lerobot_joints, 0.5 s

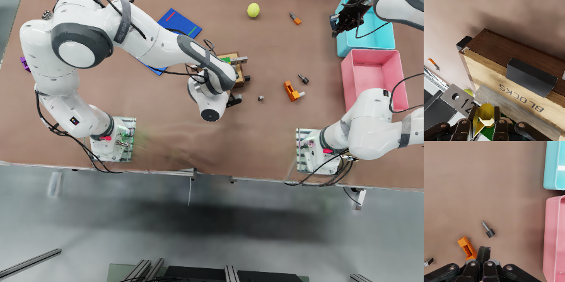R joints 75 -50 -54 -140 -39 102 43, 397 -465 292, 0 0 -100, 0 -100 0, 1. L joints -41 28 -36 -124 101 118 0, 299 -42 120, 82 -21 -53, -16 81 -56, 22. Camera -246 9 1035, 22 1 -98, 6 -100 0
{"right_j1.pos": 74.6, "right_j2.pos": -50.2, "right_j3.pos": -54.4, "right_j4.pos": -139.8, "right_j5.pos": -39.4, "right_j6.pos": 101.9, "right_j7.pos": 42.7, "right_grip.pos": 1, "left_j1.pos": -41.4, "left_j2.pos": 27.6, "left_j3.pos": -36.1, "left_j4.pos": -124.1, "left_j5.pos": 101.0, "left_j6.pos": 118.5, "left_j7.pos": 0.3, "left_grip.pos": 25}

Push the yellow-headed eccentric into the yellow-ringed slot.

{"right_j1.pos": 74.6, "right_j2.pos": -50.2, "right_j3.pos": -54.4, "right_j4.pos": -139.8, "right_j5.pos": -39.4, "right_j6.pos": 101.9, "right_j7.pos": 42.7, "right_grip.pos": 0, "left_j1.pos": -41.1, "left_j2.pos": 28.2, "left_j3.pos": -36.4, "left_j4.pos": -122.5, "left_j5.pos": 97.5, "left_j6.pos": 118.1, "left_j7.pos": 3.6, "left_grip.pos": 1}
